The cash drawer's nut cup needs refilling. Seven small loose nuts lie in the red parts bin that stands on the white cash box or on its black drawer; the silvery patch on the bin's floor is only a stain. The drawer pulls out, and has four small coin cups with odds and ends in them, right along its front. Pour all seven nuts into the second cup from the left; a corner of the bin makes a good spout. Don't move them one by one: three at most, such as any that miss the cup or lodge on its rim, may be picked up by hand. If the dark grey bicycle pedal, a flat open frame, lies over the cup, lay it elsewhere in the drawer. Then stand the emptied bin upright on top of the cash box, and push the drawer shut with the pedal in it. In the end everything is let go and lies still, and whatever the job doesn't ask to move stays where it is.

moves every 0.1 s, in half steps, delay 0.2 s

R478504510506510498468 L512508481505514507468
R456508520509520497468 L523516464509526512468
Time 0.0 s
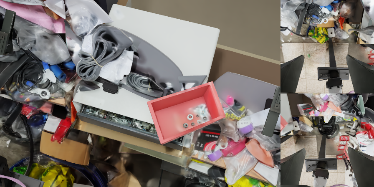C565 R578681319515587547595501468087 L410682375513587548595502470087

R438510522515530495482 L530518449516538515483
R434504517519538493500 L531512444523542517500
R438504512519544495500 L530518442524544519500
R443506512519548495500 L529528445522542520500
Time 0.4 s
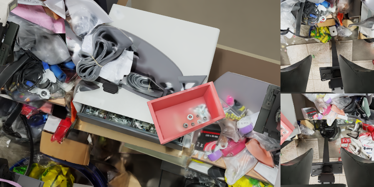C565 R570684323518585550594500465055 L414687369516587547590507457055

R447510513521548494500 L528538449520542520500
R450510514523548494500 L529540451519540518500
R454508513525550493500 L530544453521540518500
R457506516529550492500 L530546455521540518500
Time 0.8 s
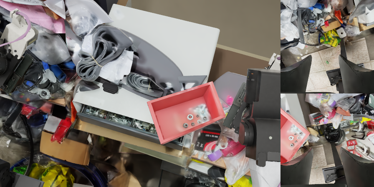C565 R558687326528580552588501452055 L421693359521583551576519437055

R461504516531548491500 L532548459523538517500
R464506517531546491500 L533550462523538517500
R482504515525538493500 L518530479517522511500
R486510514523536492500 L517530483517522511500
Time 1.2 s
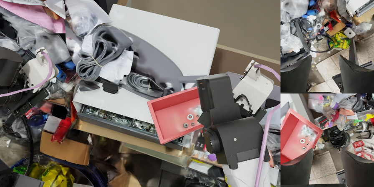C565 R547689328540574554578503438055 L428703350528580553555532423055

R481512511524536489500 L529536481520526510500
R484508510518526491500 L521530482514522510500
R485510512523528492500 L522530486517522511500
R484510510524530489500 L534534488520526510500
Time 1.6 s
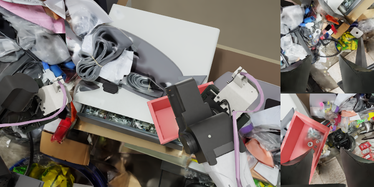C565 R541691330550567554569506428055 L433711345532579553538540417055

R482518509527532486500 L543550482522534513500
R484520514531534487500 L543550484523536515500
R494506513528526490500 L545548490523536515500
R502494512524518496500 L549546495523538517500
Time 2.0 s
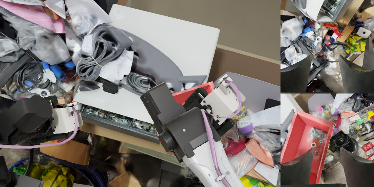C565 R537695330560561552561508421055 L440718341538576553521549415055

R507490508516510496500 L530530500517526513500
R506492504511506496500 L529526504516524514500
R505494502507502495500 L535520509517524511500
R504494501504502494500 L539520507517526511500
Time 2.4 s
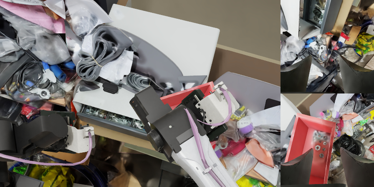C565 R536696332565556552554514417055 L447727339542574552502557418055

R504496501 L520516503512518510500
L519510506510516509500
L522504507510514505500
L524504508510514505500
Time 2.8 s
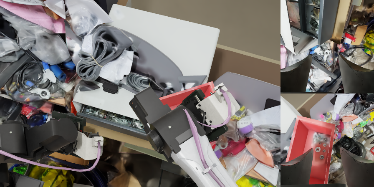C565 R537695332566553552554515417055 L452731340544574552489561422055

L519506506508514505500
L519506506508514504500
L518506504506512504500
L518506504506512504500
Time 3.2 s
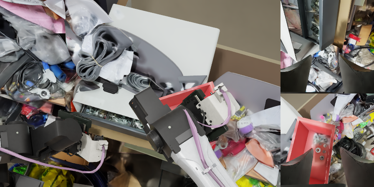C565 R537695332567553553554515417055 L455732342545572552483564425055

L518506502503512503500
L513502502503510501500
L510502498500506500500
L508500497
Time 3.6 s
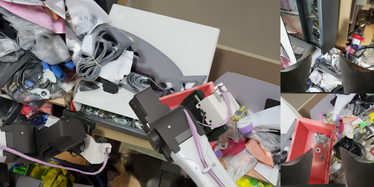C565 R537695332567553552554515417055 L457733343546572552478566428055

L508500497
L508498497
L508498497
L506498498
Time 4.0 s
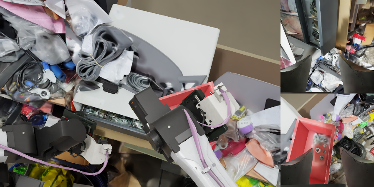C565 R537695332567553552554515417055 L457733343545572552476566429055

L504498499
hold
hold
hold
